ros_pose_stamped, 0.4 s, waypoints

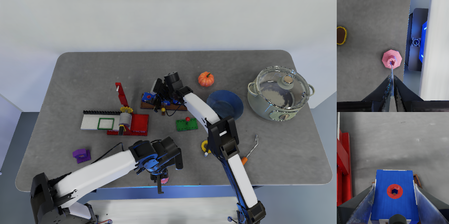R 530 81 64, 25 76 -60, 95 -31 0, 46. L 161 22 139, 2 -17 -99, -100 -8 0, 3. Camera -2 3 914, 47 -1 -88, -3 -100 0
right_pose: {position: {x: 0.5301, y: 0.0813, z: 0.0641}, orientation: {x: -0.723, y: -0.528, z: -0.361, w: 0.261}}
right_gripper: {position: 0.0458}
left_pose: {position: {x: 0.1608, y: 0.0218, z: 0.1385}, orientation: {x: 0.732, y: -0.676, z: 0.062, w: 0.056}}
left_gripper: {position: 0.0033}

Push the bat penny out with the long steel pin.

right_pose: {position: {x: 0.5421, y: 0.0824, z: 0.0505}, orientation: {x: -0.725, y: -0.528, z: -0.359, w: 0.257}}
right_gripper: {position: 0.0004}
left_pose: {position: {x: 0.1609, y: 0.0213, z: 0.1383}, orientation: {x: 0.732, y: -0.676, z: 0.062, w: 0.056}}
left_gripper: {position: 0.0000}
